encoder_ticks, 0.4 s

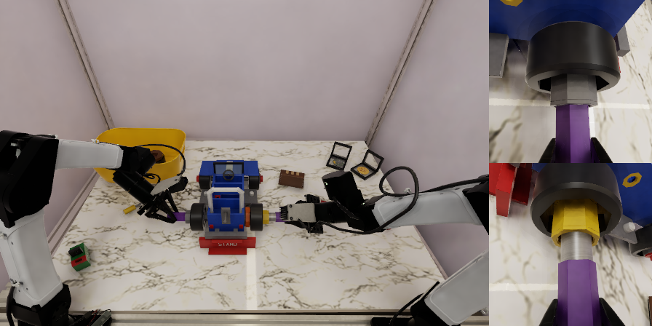R joints 33 89 36 12 -26 -59, 279 -136 63, 34 73 -60, 87 1 50, 29. L joints -15 109 70 -54 46 70, 282 205 62, -22 -68 -70, -95 -1 31, 28. Camera -161 -1 647, 76 0 -65, 0 -100 1
2425,3062,2453,2181,1756,1372,29,1874,3291,2841,1428,2573,2842,28

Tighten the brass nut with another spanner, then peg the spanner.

2423,3060,2449,2178,1761,1375,0,1877,3292,2845,1424,2583,2846,0
